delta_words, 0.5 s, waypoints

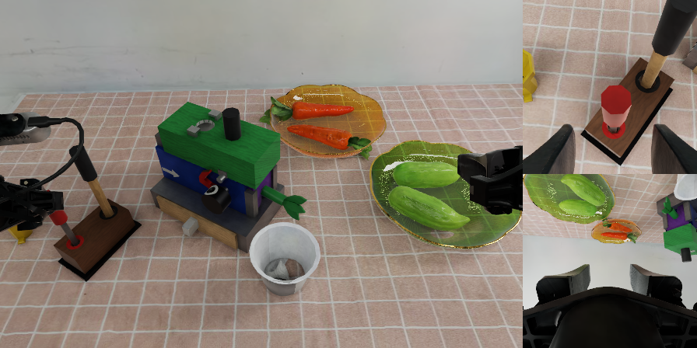R 222 257 265, -14 53 84, -99 0 -16, 51. L -299 352 299, -5 77 64, 100 -1 9, 41. Camera 529, -2 71 70, 100 3 0

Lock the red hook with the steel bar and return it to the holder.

R right 0 tipaway 0 open 1 L left 2 down 40 away 33 tipaway 0 open 1
